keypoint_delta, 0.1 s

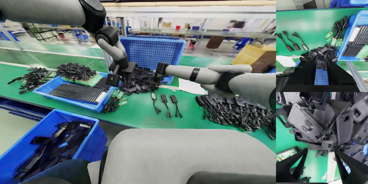R 137 452 510, -7 98 21, 24 -19 95, 78. L -62 244 319, 5 99 15, -97 0 26, 26. Base. Camera 482, 0 72 70, 100 0 0

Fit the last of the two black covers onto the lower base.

R499504501499501496502500505 L500500500495500501504500499
